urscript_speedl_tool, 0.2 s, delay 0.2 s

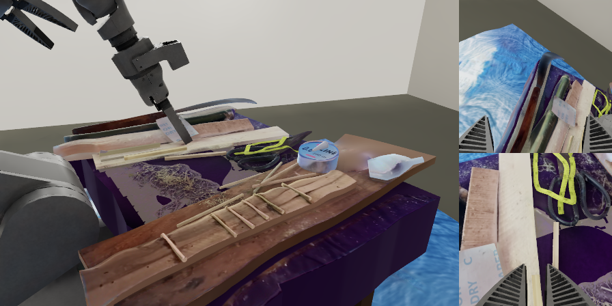R -105 312 812, 42 89 16, 30 3 -95, 24. L -401 97 910, 65 64 41, 73 -37 -57, 119. Camera 348, 0 40 92, 100 0 0

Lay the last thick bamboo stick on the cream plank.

speedl(in_tool([0.085, 0.053, 0.034, -0.08, -0.02, 0.09]), a=5) # right
rq_move(200) # right
speedl(in_tool([0.000, 0.000, 0.000, 0.00, 0.00, 0.00]), a=5) # left
rq_move(2) # left
